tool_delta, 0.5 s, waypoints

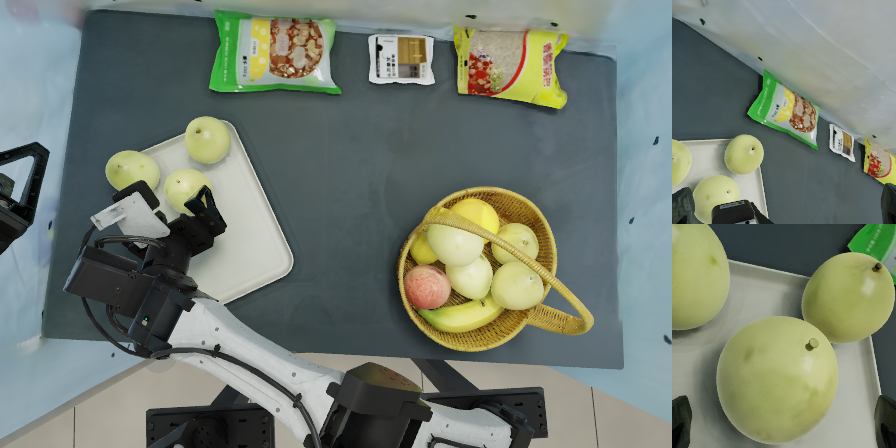R -228 628 90, -9 64 76, 86 -33 38, 91. L -296 378 86, 23 53 82, 78 -60 17, 92. Camera 711, 2 99 10, 100 -2 0

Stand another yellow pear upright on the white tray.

R397655395492465454501 L500500500500500500501
